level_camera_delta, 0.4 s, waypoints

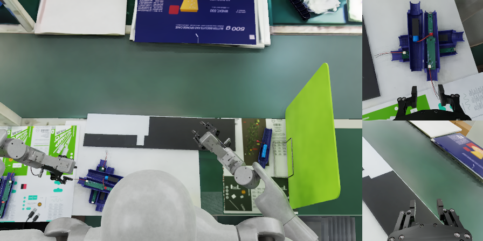R 81 1139 367, -55 37 75, 67 -34 66, 37. L -382 1180 218, 46 88 -11, -22 -1 -97, 37. Camera 1277, 1 94 33, 100 -1 0

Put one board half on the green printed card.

R497501499501498499500 L494503490497506503499
